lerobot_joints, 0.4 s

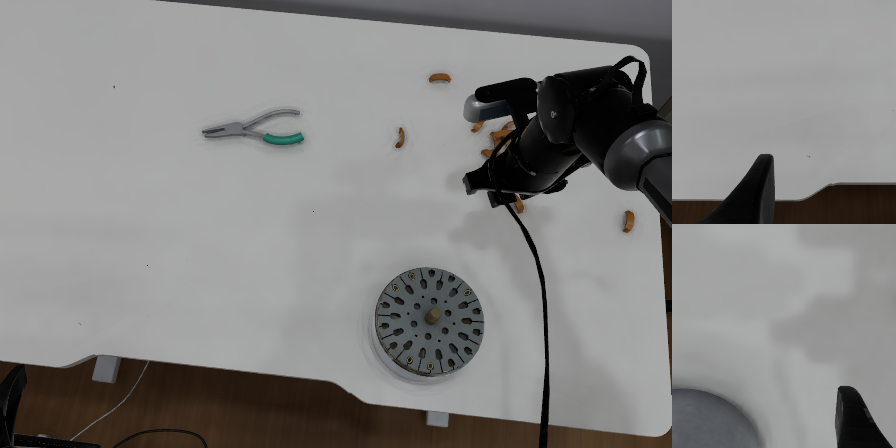R joints 17 116 -82 0 56 -4, 384 -184 129, 4 2 -100, 36 -93 0, 31. L joints 1 0 -28 3 72 1, 90 322 279, 74 6 -68, 3 -100 -5, 100. Camera 84 -7 787, 33 4 -94, 12 -99 0
{"right_j1.pos": 16.9, "right_j2.pos": 116.1, "right_j3.pos": -81.7, "right_j4.pos": 0.3, "right_j5.pos": 56.0, "right_j6.pos": -3.8, "right_grip.pos": 31, "left_j1.pos": 0.6, "left_j2.pos": 0.4, "left_j3.pos": -28.4, "left_j4.pos": 3.5, "left_j5.pos": 72.3, "left_j6.pos": 0.9, "left_grip.pos": 100}

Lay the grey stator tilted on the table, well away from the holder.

{"right_j1.pos": 25.3, "right_j2.pos": 104.7, "right_j3.pos": -70.5, "right_j4.pos": -0.1, "right_j5.pos": 55.6, "right_j6.pos": -4.5, "right_grip.pos": 32, "left_j1.pos": 0.6, "left_j2.pos": 0.4, "left_j3.pos": -28.4, "left_j4.pos": 3.5, "left_j5.pos": 72.3, "left_j6.pos": 0.9, "left_grip.pos": 100}
